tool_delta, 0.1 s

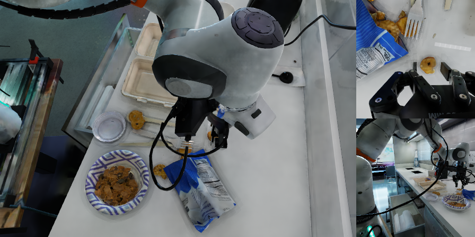R 96 513 214, 0 100 0, 8 0 100, 50. Camera 539, -1 89 45, 100 1 0

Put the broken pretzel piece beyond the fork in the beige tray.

R496501501500500500499
